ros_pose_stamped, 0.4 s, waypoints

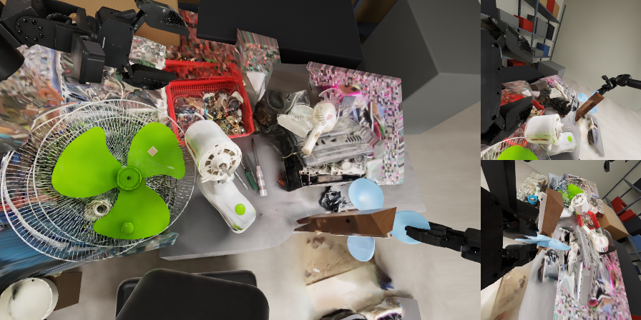R 217 -603 274, 42 56 -71, 32 -83 -46, 18. L 554 14 501, 15 -90 -41, -46 30 -84, 81. Camera 161 11 945, 35 -19 -92, -7 -98 18
right_pose: {position: {x: 0.2172, y: -0.6030, z: 0.2736}, orientation: {x: -0.920, y: -0.098, z: -0.258, w: 0.277}}
right_gripper: {position: 0.0182}
left_pose: {position: {x: 0.5542, y: 0.0136, z: 0.5011}, orientation: {x: 0.239, y: -0.804, z: 0.540, w: 0.067}}
left_gripper: {position: 0.0815}

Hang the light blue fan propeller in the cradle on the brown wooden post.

right_pose: {position: {x: 0.2135, y: -0.6078, z: 0.2799}, orientation: {x: -0.922, y: -0.099, z: -0.256, w: 0.274}}
right_gripper: {position: 0.0298}
left_gripper: {position: 0.0816}
